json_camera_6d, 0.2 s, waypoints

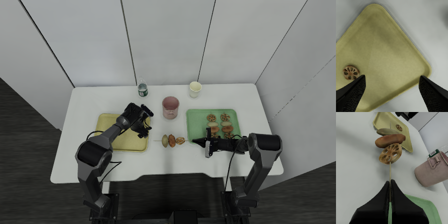R 141 151 1036, -88 -6 48, 1 -99 -11, 1. L -163 91 1022, -11 42 90, 69 69 -24, 82. Camera 1034, 2 -50 -86
{"right": {"position": [0.141, 0.151, 1.036], "rotation": [-0.481, 0.092, -0.872, 0.011, -0.994, -0.111], "gripper": 0.001}, "left": {"position": [-0.163, 0.091, 1.022], "rotation": [0.718, -0.593, 0.365, 0.688, 0.685, -0.240], "gripper": 0.082}}

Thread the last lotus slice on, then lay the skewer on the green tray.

{"right": {"position": [0.141, 0.151, 1.036], "rotation": [-0.481, 0.092, -0.872, 0.011, -0.994, -0.111], "gripper": 0.000}, "left": {"position": [-0.191, 0.082, 1.040], "rotation": [0.584, -0.691, 0.425, 0.805, 0.559, -0.198], "gripper": 0.084}}
